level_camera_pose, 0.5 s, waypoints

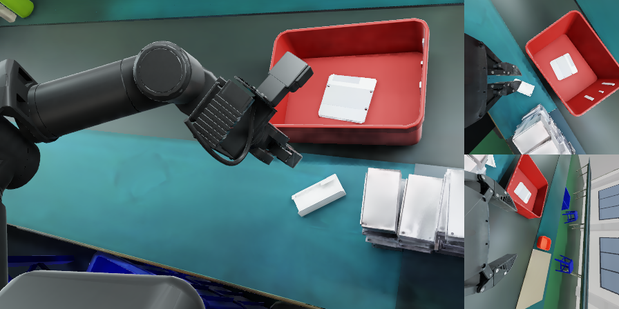R 173 647 314, -11 59 80, 99 1 13, 108. L -211 719 274, 8 99 8, 68 0 -73, 16. Camera 854, -39 85 35, 91 41 0
R543662329489559580599501513108 L447680319508599508568500427016

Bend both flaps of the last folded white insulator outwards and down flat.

L440690307503600502549500413008
